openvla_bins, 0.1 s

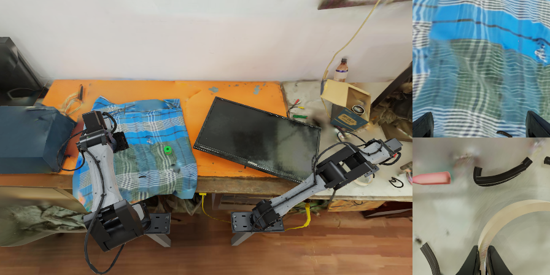R 689 142 998, 25 38 89, 44 77 -46, 8. L -364 33 850, -22 8 97, 91 -34 23, 72. Camera 940, 2 -53 -85

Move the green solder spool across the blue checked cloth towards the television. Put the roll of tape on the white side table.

128 128 128 128 128 127 99 128 128 128 128 128 128 189
